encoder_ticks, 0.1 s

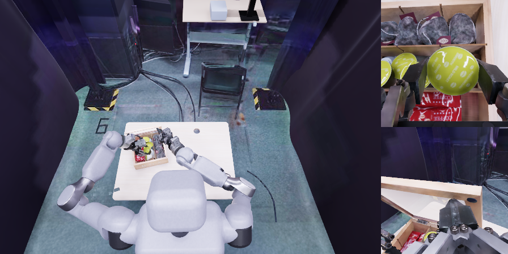R joints -23 71 -27 95 46 -22 22, 616 160 263, 77 59 -24, 61 -79 0, 2. L joints 17 -38 17 -82 -11 19 65, 535 232 122, 20 -52 -83, -97 -22 -10, 51. Camera -131 -29 1415, 55 -1 -84, -1 -100 1
1784,2862,1736,3124,2566,1795,2298,2,2243,1620,2246,1119,1920,2262,2787,51

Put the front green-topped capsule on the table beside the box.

1784,2862,1736,3124,2566,1795,2298,2,2248,1616,2238,1119,1923,2265,2791,34
